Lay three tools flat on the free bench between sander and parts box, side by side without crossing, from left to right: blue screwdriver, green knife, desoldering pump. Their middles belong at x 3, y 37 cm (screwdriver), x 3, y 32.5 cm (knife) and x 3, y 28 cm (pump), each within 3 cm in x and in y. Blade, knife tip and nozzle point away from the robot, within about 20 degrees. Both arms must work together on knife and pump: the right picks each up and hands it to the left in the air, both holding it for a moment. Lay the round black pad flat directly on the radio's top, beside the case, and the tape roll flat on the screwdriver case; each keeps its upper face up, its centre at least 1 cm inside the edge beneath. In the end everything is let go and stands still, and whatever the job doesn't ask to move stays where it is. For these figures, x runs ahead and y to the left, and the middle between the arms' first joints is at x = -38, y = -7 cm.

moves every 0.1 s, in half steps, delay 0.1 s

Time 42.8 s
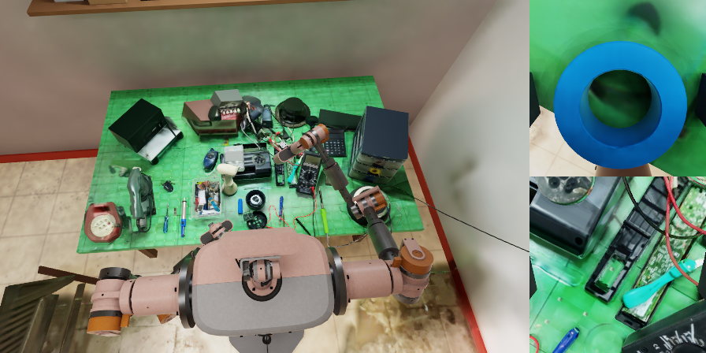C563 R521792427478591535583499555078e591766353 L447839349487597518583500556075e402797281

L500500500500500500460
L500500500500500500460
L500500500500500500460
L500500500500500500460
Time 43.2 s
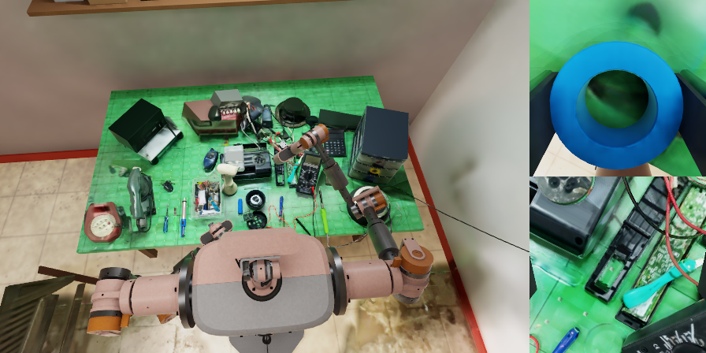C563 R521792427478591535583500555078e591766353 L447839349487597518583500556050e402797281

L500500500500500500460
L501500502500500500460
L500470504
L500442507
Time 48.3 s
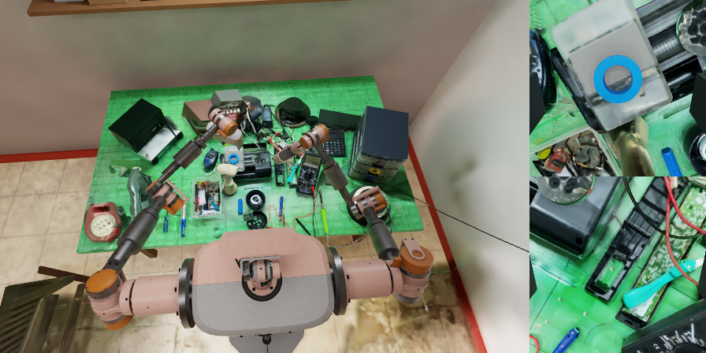C563 R521792427478591535583500555078e591766353 L465785438508597522593500464070e410733359

hold
hold
hold
hold
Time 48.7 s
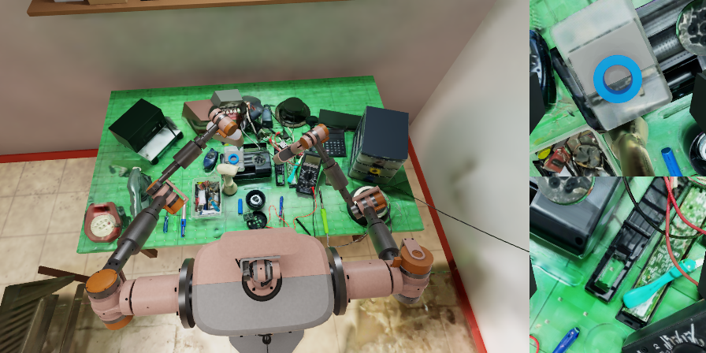C563 R521792427478591535583500555078e591766353 L465785438508597522593500464070e410733359

hold
hold
hold
hold
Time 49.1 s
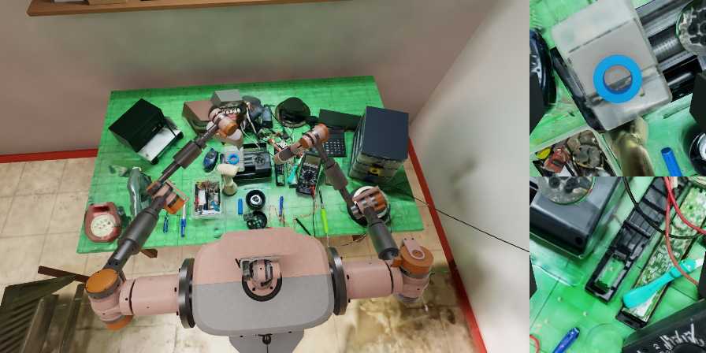C563 R521792427478591535583500555078e591766353 L465785438508597522593500464070e410733359

hold
hold
hold
hold
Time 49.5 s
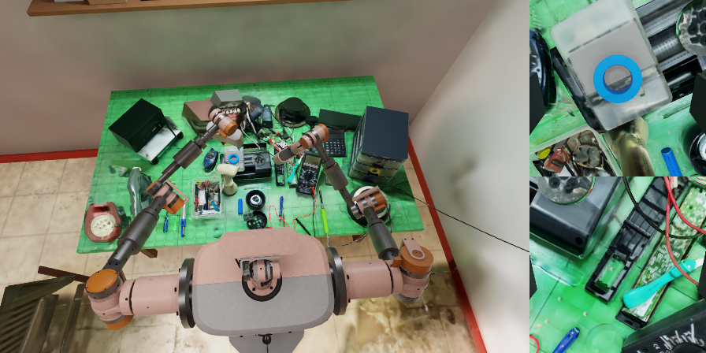C563 R521792427478591535583500555078e591766353 L465785438508597522593500464070e410733359

done
